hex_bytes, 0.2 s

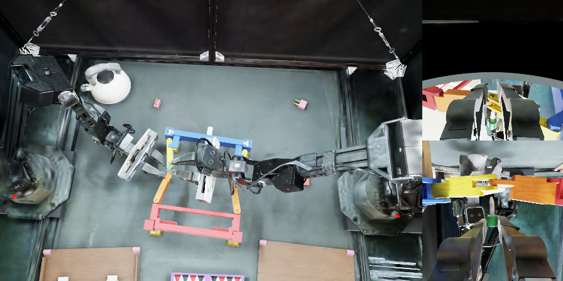R -84 774 214, -95 27 15, -16 1 -99, 12. L -100 853 220, 87 -1 -50, 50 0 87, 12. Camera 924, 1 94 35, 100 -1 0

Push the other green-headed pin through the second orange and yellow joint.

81C805805800800800FFF800800800800800800D37
